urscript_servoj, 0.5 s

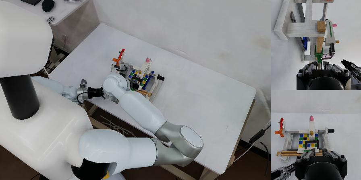R joints -12 54 -44 120 107 -16 85, 478 -56 208, 65 5 -76, 6 -100 -1, 24. L joints 36 -46 51 -73 -129 8 48, 454 29 91, 55 -83 1, -1 0 100, 23. Camera -99 -422 1183, 46 30 -84, 52 -85 -2
servoj([-0.2013, 0.9461, -0.7678, 2.0887, 1.8713, -0.2851, 1.4838]) # right
rq_move(188) # right
servoj([0.6263, -0.8057, 0.8870, -1.2671, -2.2554, 0.1391, 0.8353]) # left
rq_move(188) # left

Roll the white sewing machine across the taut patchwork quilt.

halt
